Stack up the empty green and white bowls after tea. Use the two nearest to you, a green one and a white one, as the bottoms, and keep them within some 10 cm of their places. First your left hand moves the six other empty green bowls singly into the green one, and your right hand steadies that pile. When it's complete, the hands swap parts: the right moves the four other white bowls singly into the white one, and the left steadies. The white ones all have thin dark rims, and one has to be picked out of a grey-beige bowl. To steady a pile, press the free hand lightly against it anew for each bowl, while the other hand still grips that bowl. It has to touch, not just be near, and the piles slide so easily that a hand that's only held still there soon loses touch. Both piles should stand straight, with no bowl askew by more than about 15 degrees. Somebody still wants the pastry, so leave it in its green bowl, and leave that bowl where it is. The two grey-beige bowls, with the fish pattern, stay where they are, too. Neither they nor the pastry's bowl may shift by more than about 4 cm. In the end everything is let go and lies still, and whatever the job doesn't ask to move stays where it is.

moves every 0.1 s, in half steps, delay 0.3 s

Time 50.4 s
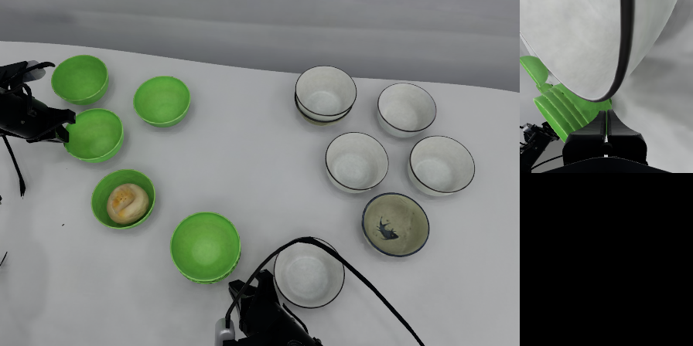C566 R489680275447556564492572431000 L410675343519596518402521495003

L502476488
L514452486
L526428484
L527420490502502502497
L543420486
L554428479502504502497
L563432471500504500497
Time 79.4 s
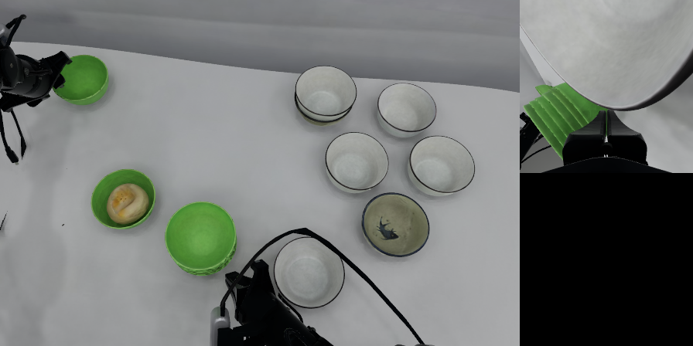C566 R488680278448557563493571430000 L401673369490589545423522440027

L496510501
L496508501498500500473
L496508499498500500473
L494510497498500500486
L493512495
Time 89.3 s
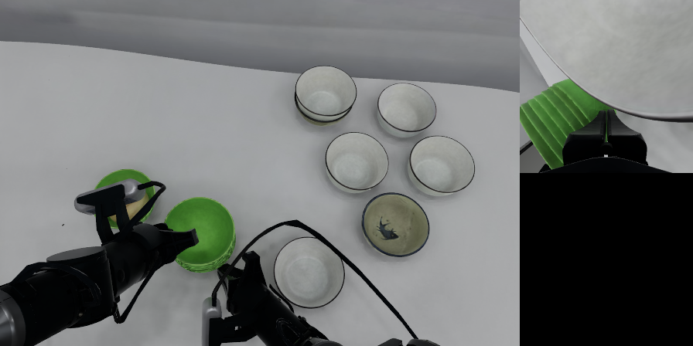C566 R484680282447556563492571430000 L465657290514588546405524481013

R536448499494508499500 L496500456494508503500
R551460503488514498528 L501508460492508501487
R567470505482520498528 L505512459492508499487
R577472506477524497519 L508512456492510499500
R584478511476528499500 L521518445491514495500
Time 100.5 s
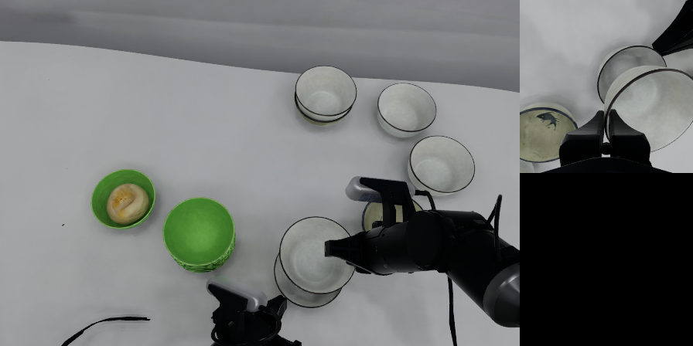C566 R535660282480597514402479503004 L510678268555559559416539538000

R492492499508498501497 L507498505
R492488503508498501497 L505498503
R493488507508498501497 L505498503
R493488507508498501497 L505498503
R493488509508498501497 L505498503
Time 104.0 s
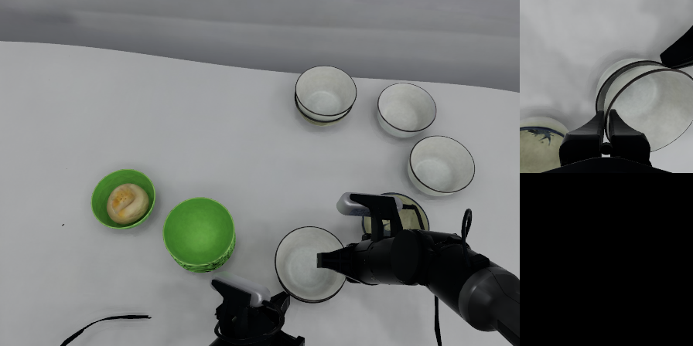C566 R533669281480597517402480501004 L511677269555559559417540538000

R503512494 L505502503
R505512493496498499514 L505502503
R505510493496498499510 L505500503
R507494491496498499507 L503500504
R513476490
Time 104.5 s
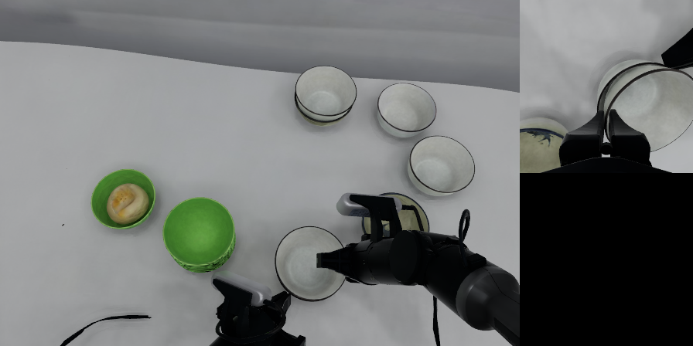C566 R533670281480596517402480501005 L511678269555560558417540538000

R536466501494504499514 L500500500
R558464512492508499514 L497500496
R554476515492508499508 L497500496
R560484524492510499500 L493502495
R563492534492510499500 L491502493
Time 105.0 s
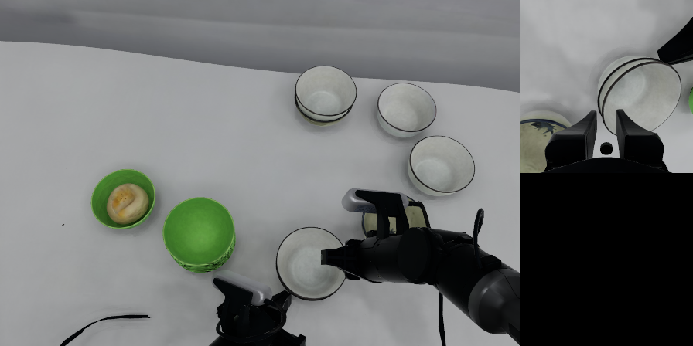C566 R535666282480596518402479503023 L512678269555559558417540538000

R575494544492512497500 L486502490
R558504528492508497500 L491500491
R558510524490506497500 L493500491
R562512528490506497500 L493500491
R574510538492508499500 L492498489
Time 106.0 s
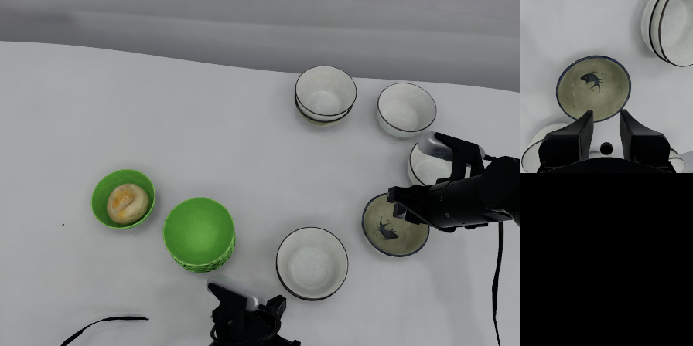C566 R558660300481596521405477520027 L510678268555560558417539539000

R562518522494502497500 L497498496
R566520523494502497500 L497498496
R579522530494504499500 L497496496
R563520520494502499500 L497498496
R563524518494502499500 L497498496
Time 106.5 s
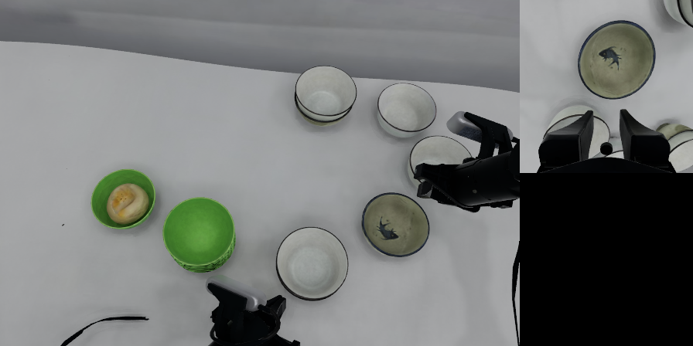C566 R570660308483596522406477525027 L509678268555560558417539539000

R567528521494502499500 L497498496
R574528526494502499500 L497498496
R563526516494500499500 L497498496
R550530511494500499500
R540534509494498499500
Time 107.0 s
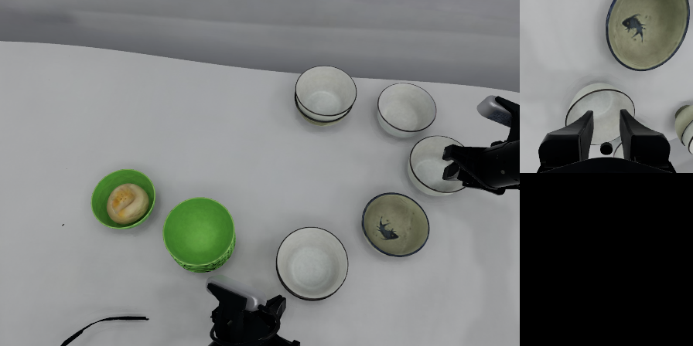C566 R583662316484596524407477529027 L509678268555560558417539539000

R536534509495498497500
R533534506494498497500
R529530502494498499500
R526526498494498499500
R524524495494496499500
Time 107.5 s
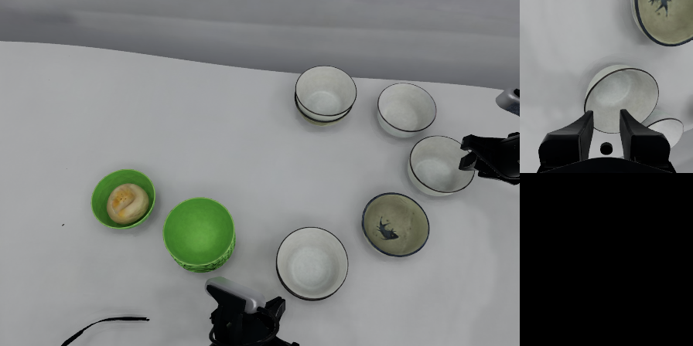C566 R591665321485595526408477530027 L509678267555559558417539539000

R522524495494496499500
R522524497494498499500
R520524497494498499500
R517522494494498499500
R513520488492498501500
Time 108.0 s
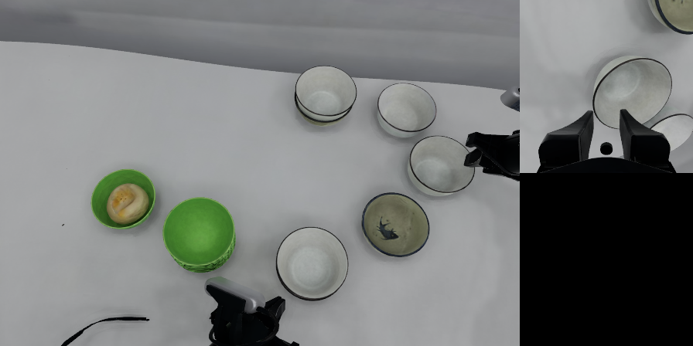C566 R595667324486595527407478530027 L509678267555559559417539539000

R508518487492498501500
R508518487492496499500
R508516487494496499500
R508516487494496499500
R506518485492498499500
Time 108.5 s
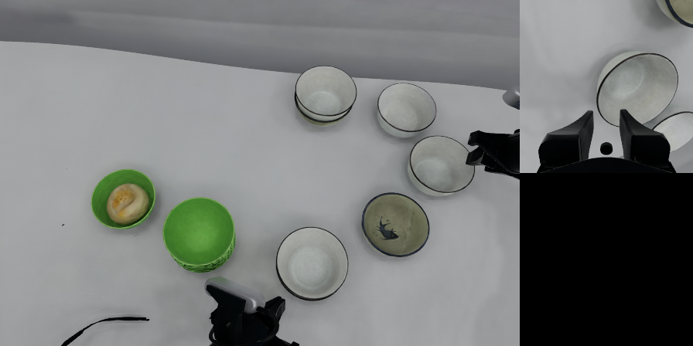C566 R596668325486595527408477531027 L509678267555559559417539539000

R506518485492498499500
R506516485492498501500
R506516485492498501500
R506516485492498501500
R508518485492498499500
R508518487492498499500
R508516487494498499500
R506516487494498501500
R506516485492498501500
R506518485492498501500
R506518485492498499500
R508516485492498499500
R506516485492498499500
R506516485492498501500
R506516485492498501500
R506516485492498501500
R508518487494498499500
R508516487494498499500
R513522480490498499500
R517526474486496500500
R515536474486496500500
R511544478488496500500
R504552485490496499500
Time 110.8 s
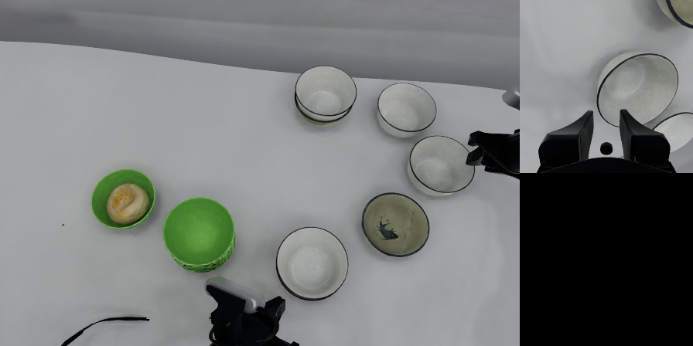C566 R596668325486595527407478530027 L509678267555559559417539539000

R501556490492498499500
R501550494494498499500
R501544496
R501534494496496499500
R501526494495496497500
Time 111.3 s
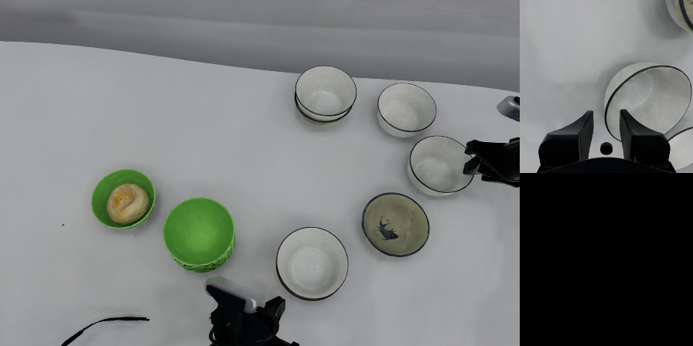C566 R597674323485596523407478531027 L509678267555559559417539539000

R501522494496496499473
R501520492496498499473
R501518492496498499486
R501518492
R503520492
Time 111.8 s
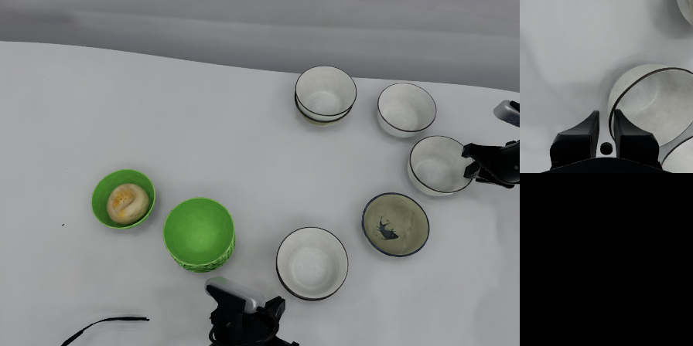C566 R597677323485596523407479531009 L509678267555559559417539539000

R503520492
R503498490
R502478488
R495452478494498499497
R488426473494498501497
R488426473
R474430469496496501497
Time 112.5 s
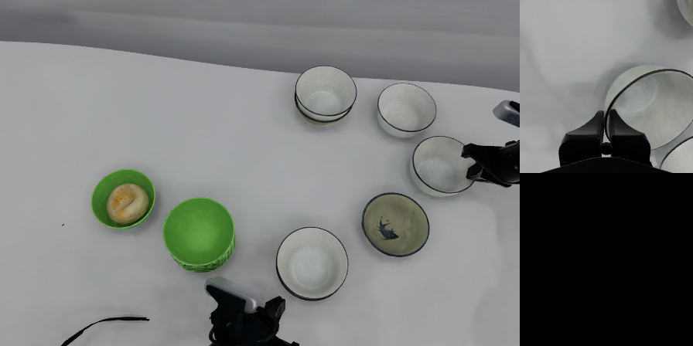C566 R597676323486596522407479531004 L509678267555559559417539539000

R462436461494496501497
R454438456492496501497
R443442453492496501497
R437450450492496499497
R432456449494494499497
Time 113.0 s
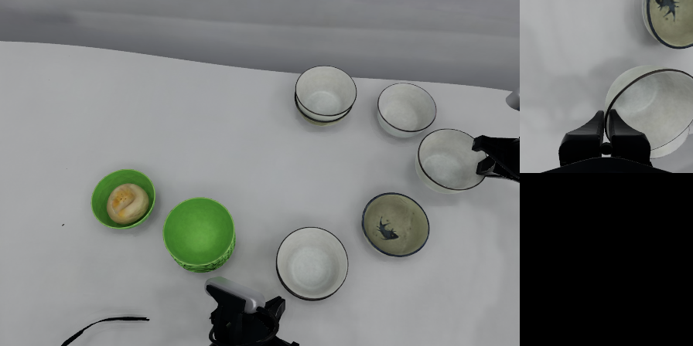C566 R593662318485596522407479529004 L509678267555559559417539539000

R452472462494496499497
R453478464496494501497
R444482461496494501497
R433482453496494501497
R452486470
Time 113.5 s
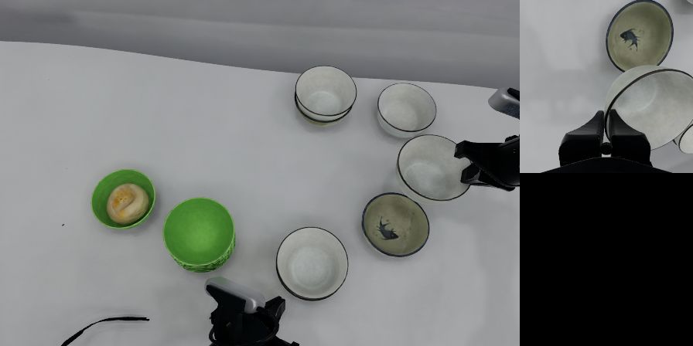C566 R580652311484597519406480526004 L509678267555559559417539539000

R450490471500494498497 L501498506500500498500
R443492467500494498497 L504498512
R434494459500494498497 L504496516499498496500
R452494470 L504496514
R451498468502492498497 L508496513
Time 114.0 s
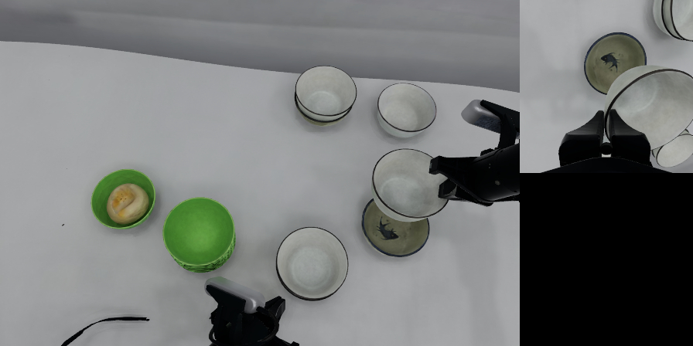C566 R569650303483597516405479523004 L509678267555559559417539539000

R447502465502492498497 L510496513
R438504456502490500497 L512496513
R452502470502492500497 L512498511
R452506470502492500497 L511500509
R443508467504492499497 L509500509
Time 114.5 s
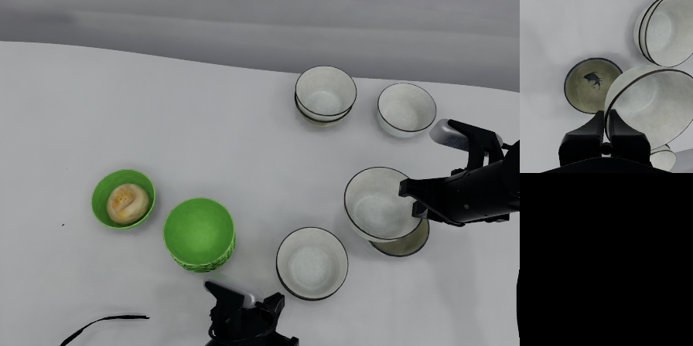C566 R557649295482597516404480518004 L509678269555559559417540538000

R439510464504492499497 L509502507
R450508471504492499497 L507504507
R459510479504494501497 L507504505
R464512485504494501497 L507504505
R468514488 L507504505
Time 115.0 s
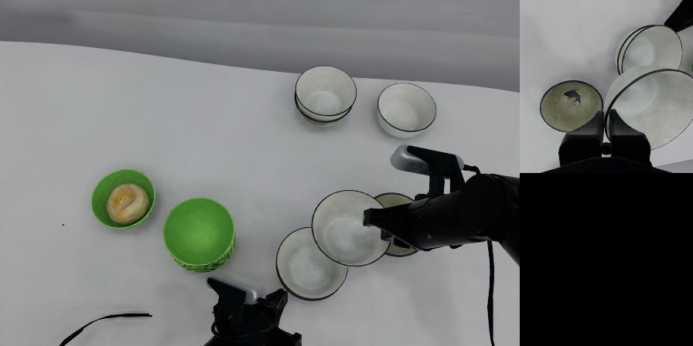C566 R545651288482597516403480510004 L510677270556558560417541537000

R470512490502496502497 L507504505
R475510491 L507502505
R479508493502498500497 L507502505
R483508494502498500497 L507502505
R485508494 L507502507
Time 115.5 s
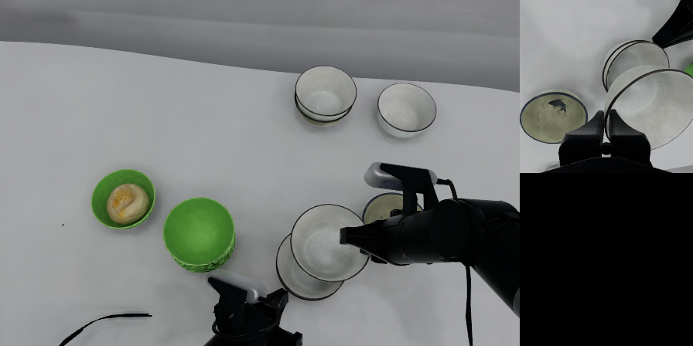C566 R538653284480597517402479506004 L510677270555558559417541537000

R485508494502498500497 L507502507
R485506496 L507502505
R492504497 L505502503
R496502499 L505502503
L505502503
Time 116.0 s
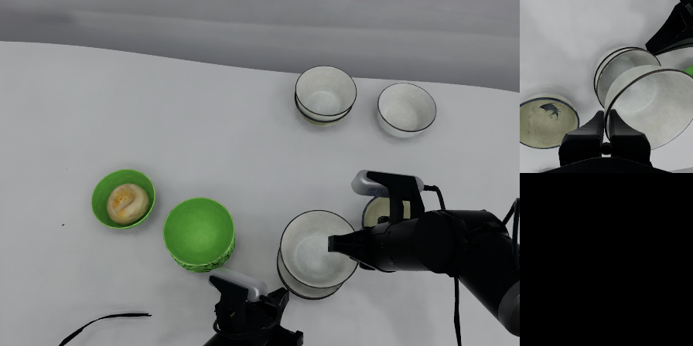C566 R535655283480596518402479503004 L511677270555559559417541537000

L505502503
L505502503
L505502503
L504502501
hold
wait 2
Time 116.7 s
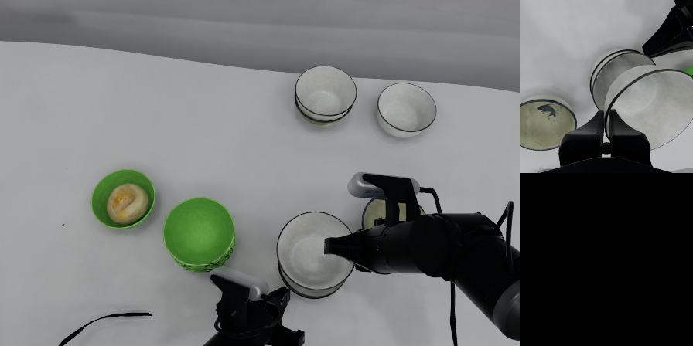C566 R534655282480596518402479503004 L511677271556558559417541537000

hold
R506520503500498502497 L500502500
R511540507 L500502502
R513554506
R515562504496500503497 L500502502
R512554502
R508544503 L500502502
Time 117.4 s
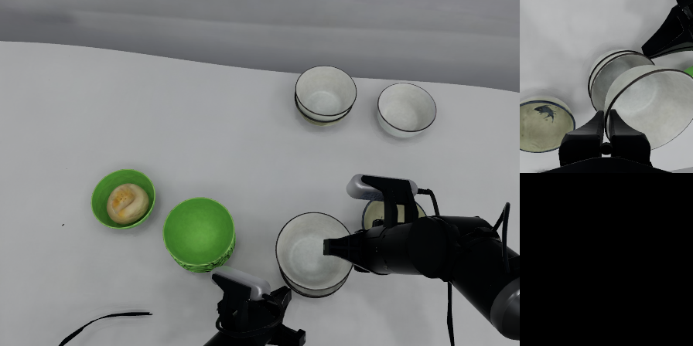C566 R534658283479596519403478503004 L512677271556558559417541538000

R506532501
R506526501 L500502502
R506520499
R504516497
R503512495 L500500500
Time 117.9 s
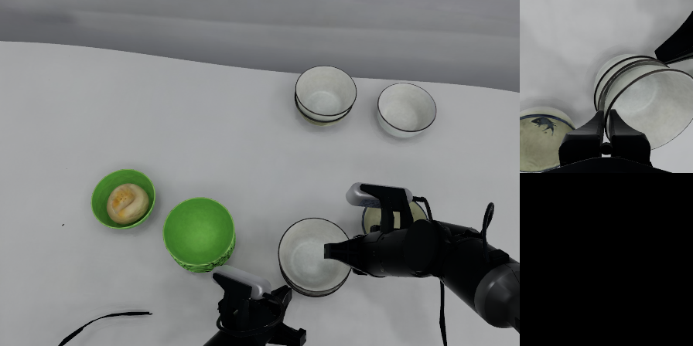C566 R535666283478596519403477503004 L512677271556558559417541538000

R503510495
R503510495496500499514 L500500500
R501508496496500499510
R505494495496500501506
R511478492
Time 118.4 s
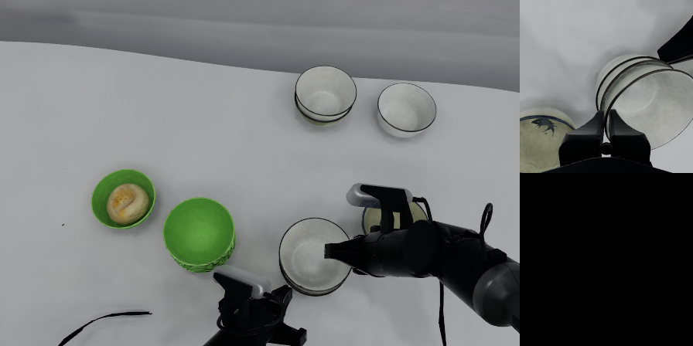C566 R535667284478596519403477503005 L512677271556558559417541538000

R528466510498504498514 L498500498
R544460526498510498515 L493500495
R555472547497516496508 L491500493
R558484559499518496500 L488500489
R555494561499518496500 L486500488
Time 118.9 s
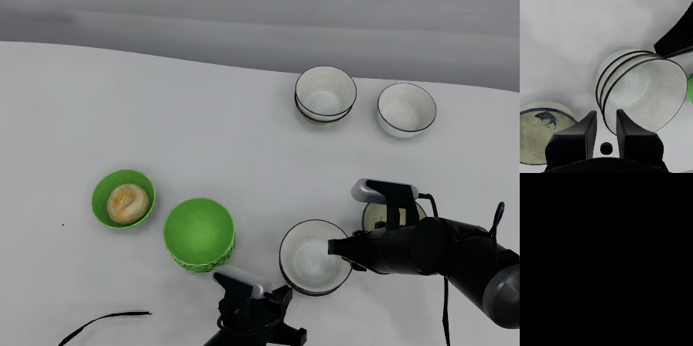C566 R537663285478595520403476505023 L512677271556558559417541538000

R557508561497518496500 L486498490
R557514561495518495500 L488498487
R557514561495518495500 L488496487
R559516561497518494500 L491496491
R559518563497516496500 L495496493
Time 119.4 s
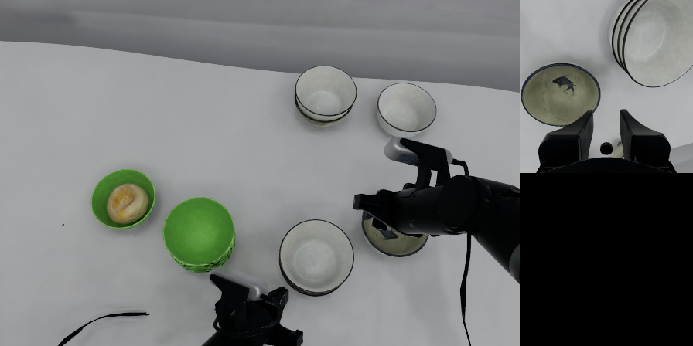C566 R546658299482594527404477517027 L510678271555559559417540538000

R561520560499516496500 L497494494
R561522560499516496500 L497494494
R563522560499518494500 L497494494
R563524560499518494500 L497494494
R563526560499518494500 L497494494
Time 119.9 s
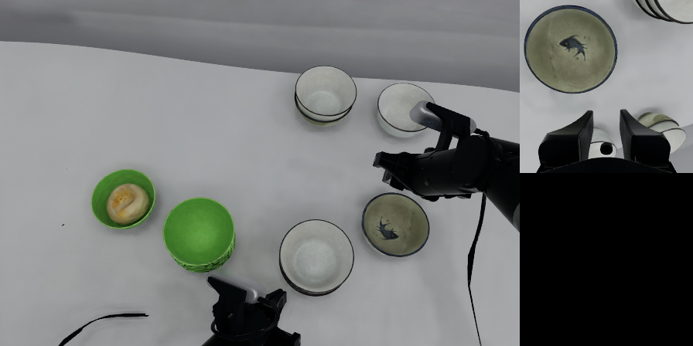C566 R556658315488594533407478528027 L510678270555559559417540538000

R565528560501518496500 L497494496
R564528558501518496500 L498496498
R566530558501518496500
R566532558501516494500
R562532552501516494500
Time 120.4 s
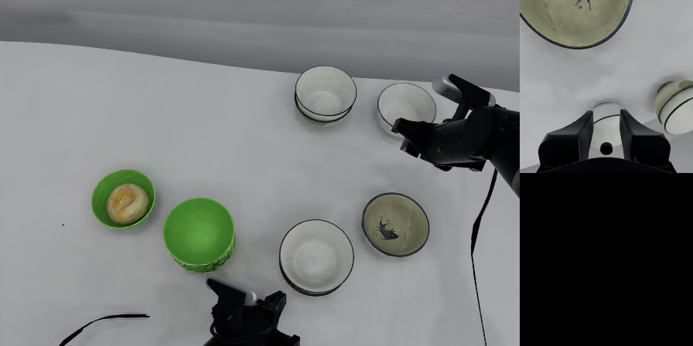C566 R567661329494592539410478539027 L510678269556559559417540538000

R547528532499510496500
R538528525499510496500
R533528524499508496500
R532528524499508496500
R531526520499506496500
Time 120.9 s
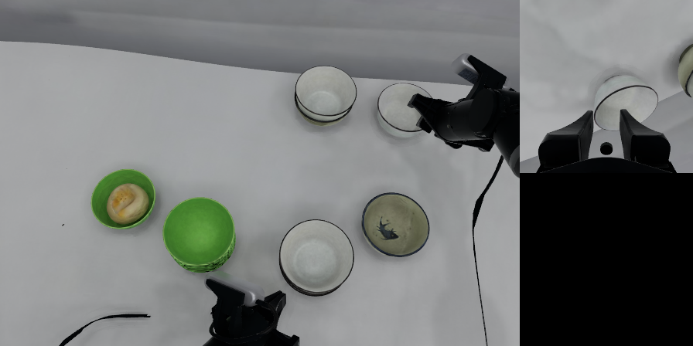C566 R576664342500590544415477547027 L509677269556559559417541538000

R530524514497506496500
R528522510497504496500
R525520509497504496500
R523522507
R523522507496504499500
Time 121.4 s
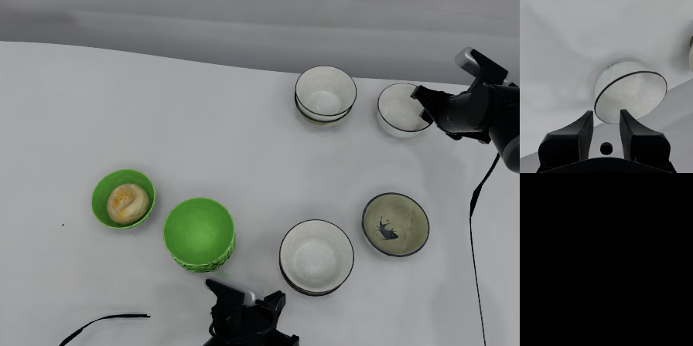C566 R580666348503588547416477550027 L509677269556559559417541538000

R523522503496504499500
R520520497495504497500
R517518494494502497500
R515516494494502497500
R513516492
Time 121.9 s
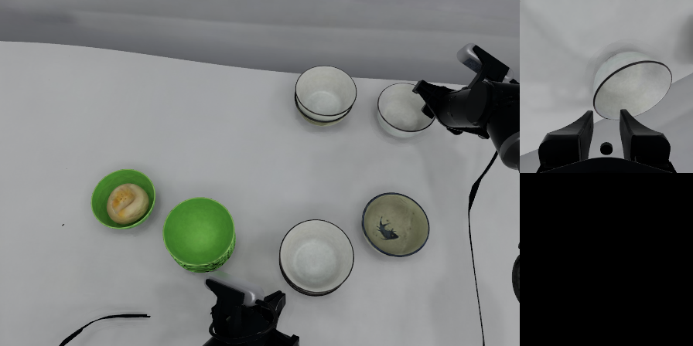C566 R581667351505587549417476551027 L509677269556559559417541538000

R515516490494500499500
R513518490494500499500
R513518490494500499500
R513518490494500499500
R513518490494500499500
R513518490494500499500
R513518490494500499500
R513518490494500499500
R511516490
R507510493
R502504498
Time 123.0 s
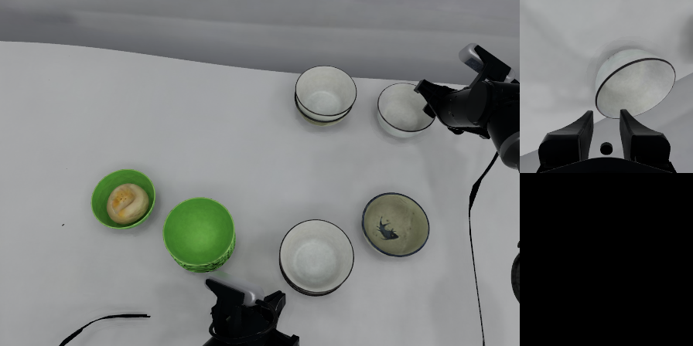C566 R582668351506587549418476552027 L509677269556559559417541538000

hold
hold
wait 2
R501516506
R501532510499500496500
R499538510
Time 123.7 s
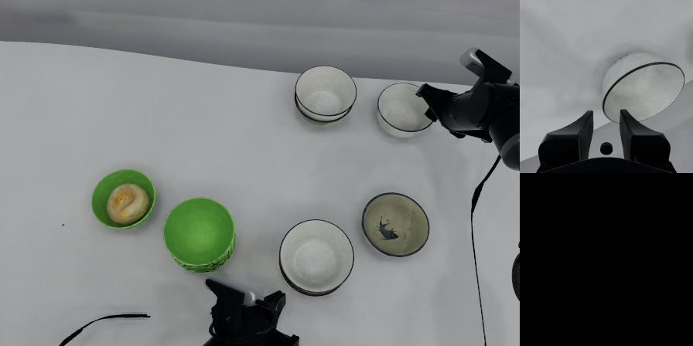C566 R584670350506588547418477553027 L509677269556559559417541538000

R497536508
R495522509
R493512511
R493502511
R493496511
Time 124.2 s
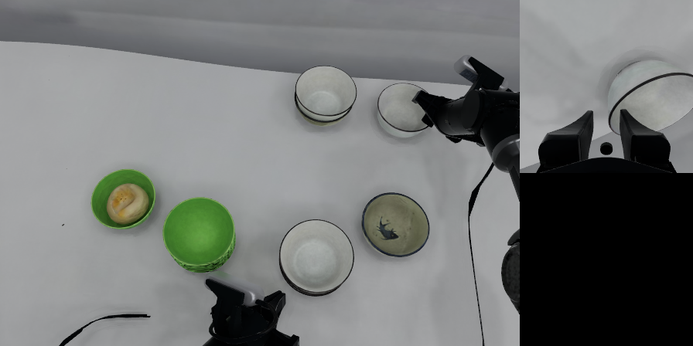C566 R584676351507589545417480553027 L509677269556559559417541538000

R495496509504500499472
R495496507504500499472
R495496505504500499487
R493498505
R493498505
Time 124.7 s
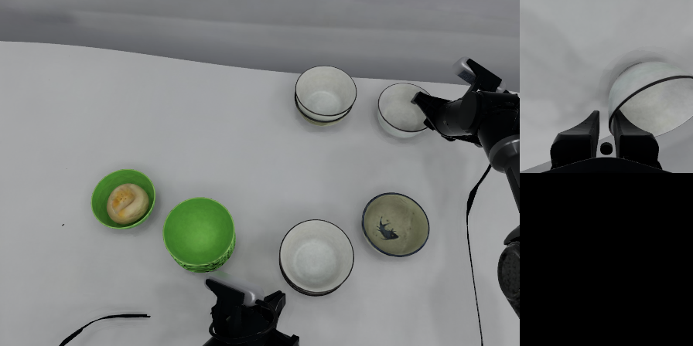C566 R585677351507589545417480553009 L509677269556559559417541538000

R493498505
R490480497502498500497
R487460492
R473442477500492502497
R459426467500486502497
R458422473504486501497
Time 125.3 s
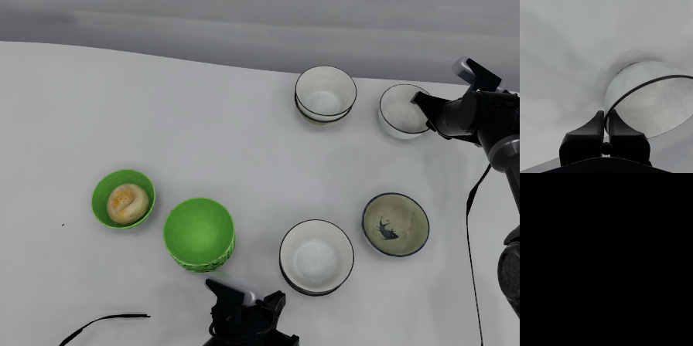C566 R584677351507589545417480553004 L509677269556559559417541538000

R448418473506484501497
R441422468506484503497
R438424460506482503497
R453438478508488503497
R453440478510488503497
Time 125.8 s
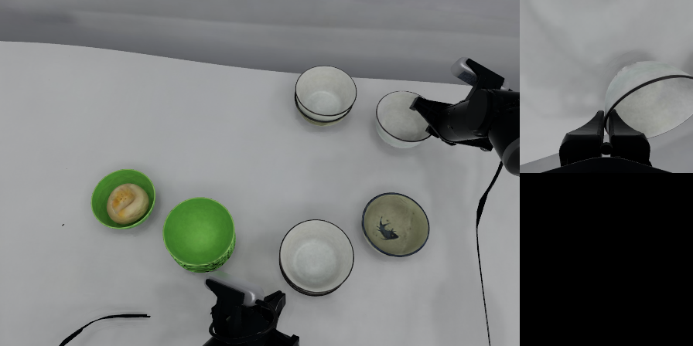C566 R579669342503591541413482547004 L509677269556559559417541538000

R450438471510486503497
R442436457508482503497
R452444474508486503497
R450448472510486503497
R449450463510486503497
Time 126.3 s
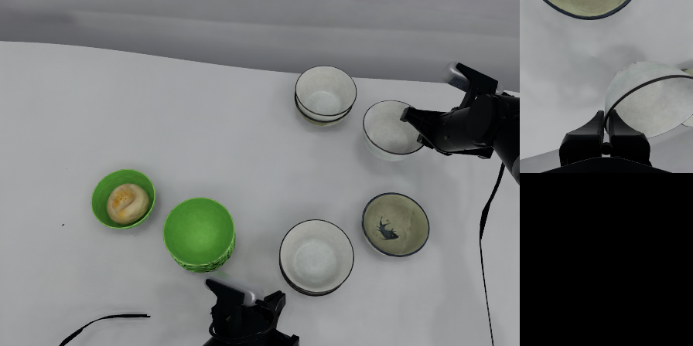C566 R570660333498592539409482538004 L509677269556559559417541538000

R443448449508484503497
R453454468510488503497
R453456468510486503497 L505500503
R450458458510486503497 L507500509
R444458445510482503497 L510500513502500502500
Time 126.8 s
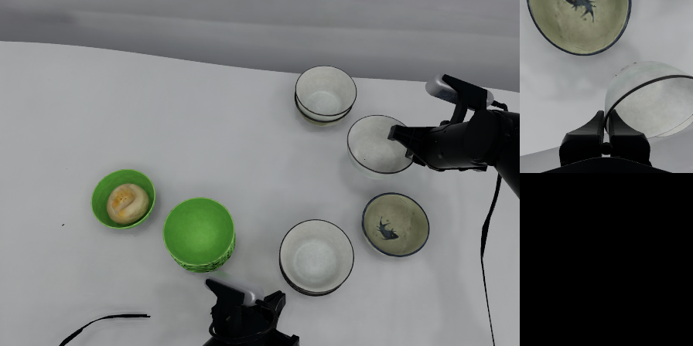C566 R561654323493592538406481527004 L509677269556559559417541538000

R455462464510488503497 L510498511
R454466462511486505497 L509502509
R453468454511486505497 L508504511
R446468441511482505497 L510504513
R456472462510486503497 L508506511
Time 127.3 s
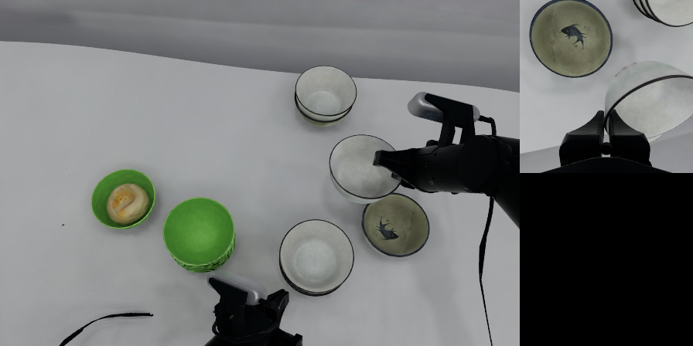C566 R553649312488592538403481516004 L511677270556558559417541539000

R456478460510486503497 L505506509
R455480454510486503497 L503508508
R454482446511484505497 L503508508
R460482457511486505497 L503508508
R465490468510488503497 L503508508
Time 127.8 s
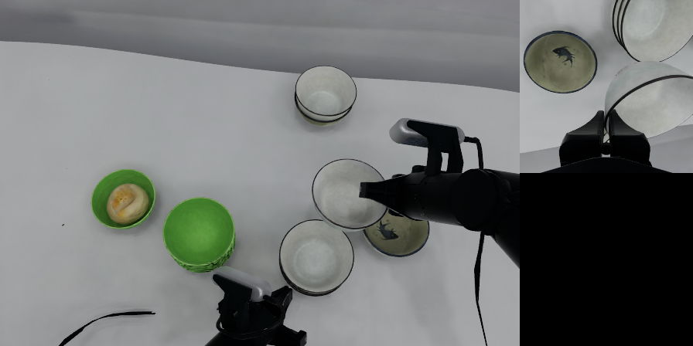C566 R545647301483591537402480505004 L512676271556557560417541539000

R470498476510492503497 L503506508
R473502479510494503497 L503506508
R476500483508494503497 L503506508
R478496489508496503497 L503506508
R481494493508496503497 L503506508
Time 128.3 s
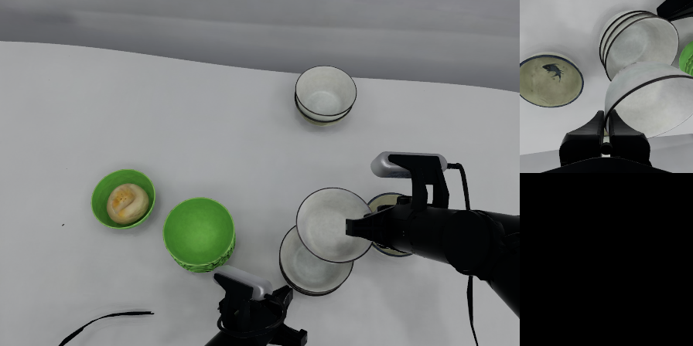C566 R539648291478590537402479494004 L512677271556558559417541539000

R485494494508498503497 L503506508
R485494494508498503497 L503504508
R485492494508498503497 L503504506
R485492496508498501497
R488490500508500501497
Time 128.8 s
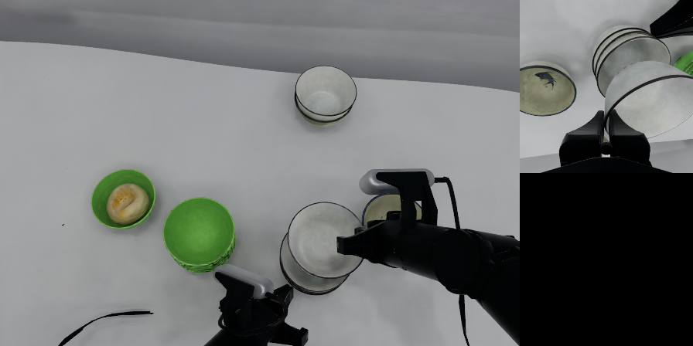C566 R536650288477590537403479490004 L513677272556558559417540538000

R492488503508502503497
R495488505506504503497
R497486505506504503497
R497486506506504503497
R497486506506504503497
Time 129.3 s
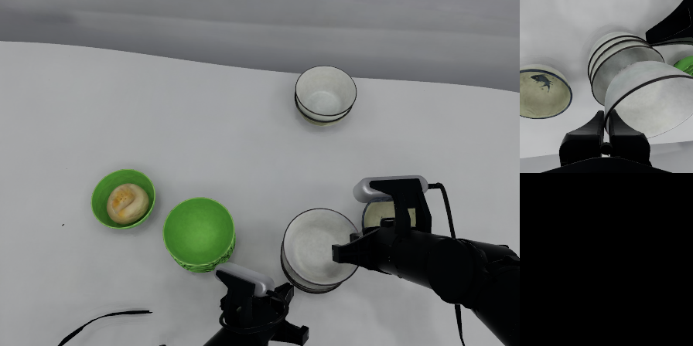C566 R535651286476590537403479487004 L513677272555558559417540538000

R497488506506504503497
R497488506506504503497
R497486505506502501497
R497488505506502501497
R497488505506504501497
R497488505506504503497
R497488505506502503497
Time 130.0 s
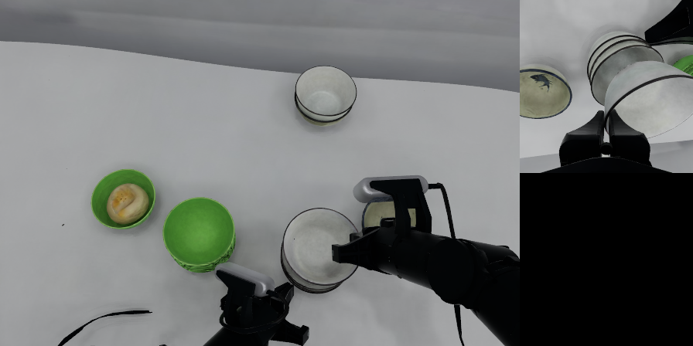C566 R535651286476590537403479488004 L513677272555558559417540538000

R497488506506502501497
R497486506506502501497
R497486506506504501497
R497486506506504503497
R497486506506504503497
R497486506506502503497
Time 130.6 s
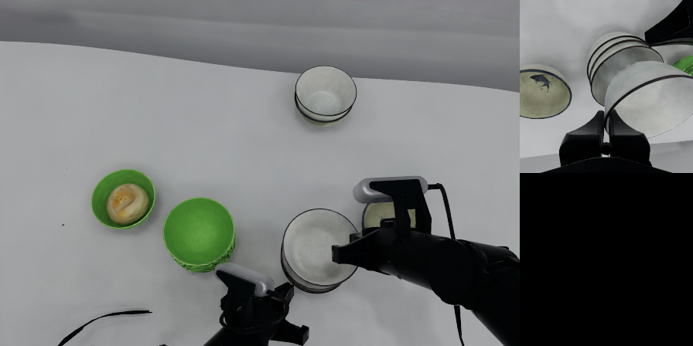C566 R535651286476590537403479487004 L513677272555558559417540538000

R497486506506502501497
R495486507506502501497
R497486506506504503497
R497486506506504503497
R497486506506504503497
